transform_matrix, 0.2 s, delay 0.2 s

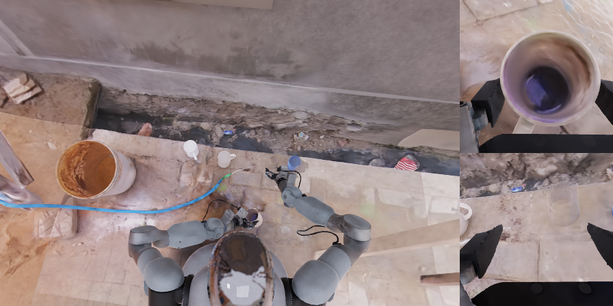R 603 -220 174, 72 20 -67, 0 -96 -28, 92. L 323 -104 138, 32 -72 -62, -71 -61 34, 81. Camera 75 22 1609, 40 1 -92, 3 -100 0
right matrix: 0.693 -0.002 0.721 0.603 -0.206 -0.959 0.195 -0.220 0.691 -0.284 -0.665 0.174; gripper: 0.092
left matrix: 0.629 -0.710 0.317 0.323 -0.333 -0.614 -0.715 -0.104 0.703 0.344 -0.623 0.138; gripper: 0.081

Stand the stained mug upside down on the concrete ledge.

right matrix: 0.705 -0.009 0.709 0.552 -0.371 -0.857 0.358 -0.204 0.604 -0.515 -0.608 0.200
left matrix: 0.748 -0.558 0.358 0.347 -0.079 -0.611 -0.787 -0.091 0.658 0.561 -0.502 0.164; gripper: 0.040
